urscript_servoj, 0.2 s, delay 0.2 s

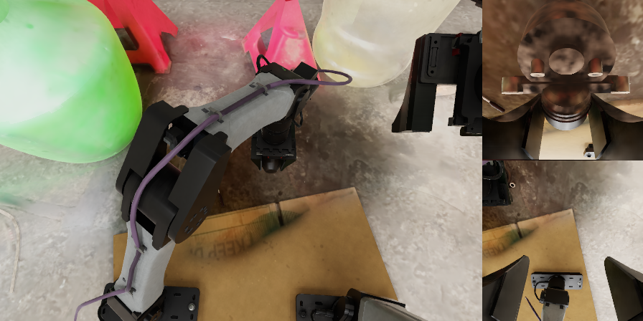R joints -11 85 109 -88 -6 -9, 268 -237 325, 46 2 -89, -1 -100 -3, 87. L joints -35 128 100 -63 0 -35, 315 -45 43, 0 0 -100, 0 -100 0, 46. Camera 78 1 629, 38 4 -92, 5 -100 -2
servoj([-0.1878, 1.4753, 1.9084, -1.5365, -0.1095, -0.1513]) # right
rq_move(0) # right
servoj([-0.6094, 2.2264, 1.7507, -1.0909, -0.0014, -0.6095]) # left
rq_move(121) # left

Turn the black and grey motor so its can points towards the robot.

servoj([-0.6097, 2.2650, 1.7310, -1.0449, -0.0006, -0.6060]) # left
rq_move(254) # left
